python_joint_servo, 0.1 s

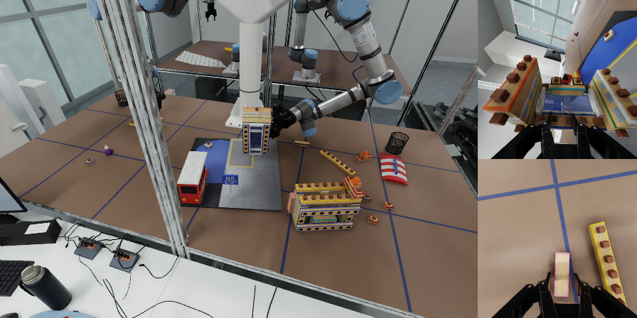R joints 14 -127 109 -28 99 1, 177 -612 23, 0 0 -100, 98 -21 0, 53. L joints -14 -101 -93 -188 -46 54, 444 203 195, 82 -54 -18, -25 -6 -97, 45. Camera 1442 365 842, -75 -23 -62, -29 96 0
right.servo_j([0.253, -2.218, 1.899, -0.485, 1.732, 0.009])
right.gripper.move(0.053)
left.servo_j([-0.238, -1.755, -1.619, -3.286, -0.807, 0.942])
left.gripper.move(0.045)

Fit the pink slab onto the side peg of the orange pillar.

right.servo_j([0.248, -2.205, 1.887, -0.485, 1.729, 0.012])
right.gripper.move(0.013)
left.gripper.move(0.005)
